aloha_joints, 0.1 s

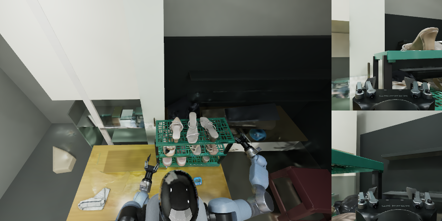R joints -37 33 16 44 72 18 -62, 621 -558 379, 87 45 19, 46 -89 -2, 65. L joints 97 -63 -15 -138 -9 -1 -14, 401 118 381, 96 -26 8, -26 -97 -1, 65. Camera -99 44 1394, 69 -2 -72, -2 -100 0
[1.687, -1.101, -0.269, -2.409, -0.164, -0.023, -0.251, 0.62, -0.642, 0.575, 0.282, 0.775, 1.254, 0.322, -1.073, 0.63]

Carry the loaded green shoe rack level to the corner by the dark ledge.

done
